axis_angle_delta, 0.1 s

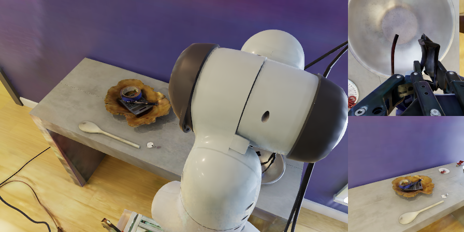R 389 -53 145, -5 -1 -100, -97 22 5, 26. Camera -188 -1 988, 59 22 -78, 35 -94 -1

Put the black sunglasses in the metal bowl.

position: 0.0 -6.0 -3.9; rotation: 0.12 -0.26 0.96 2.6; gripper: 0.0
